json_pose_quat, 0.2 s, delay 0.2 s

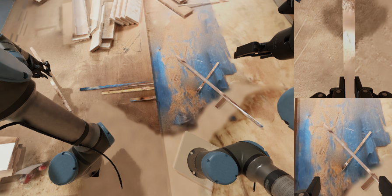R 372 -367 400, 46 0 -89, -1 -100 0, 87. L 488 605 76, 0 -2 -100, -64 77 -2, 16. Camera 75 -18 755, 36 0 -93, 0 -100 0
{"right": {"position": [0.372, -0.367, 0.400], "rotation": [0.001, -0.972, 0.003, -0.237], "gripper": 0.087}, "left": {"position": [0.488, 0.605, 0.076], "rotation": [0.003, 0.338, -0.941, 0.011], "gripper": 0.016}}

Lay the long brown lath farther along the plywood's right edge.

{"left": {"position": [0.489, 0.467, 0.075], "rotation": [0.004, 0.510, -0.860, 0.009], "gripper": 0.000}}
